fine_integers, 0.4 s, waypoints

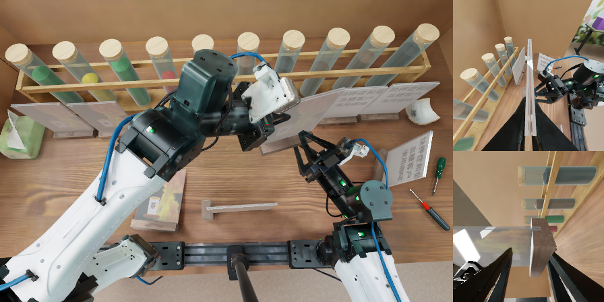R 258 -150 241, 85 53 -2, -2 0 -100, 52. L 263 -80 369, 24 -87 -43, -96 -27 1, 6. Camera 62 27 786, 31 -1 -95, -2 -100 0
25788,-14972,24136,-14341,8018,-7726,5188,26288,-7969,36875,17739,-13341,11030,594

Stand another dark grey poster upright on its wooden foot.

25697,-14901,23759,-14406,8038,-7661,5222,25992,-7867,37239,17580,-13291,11075,0
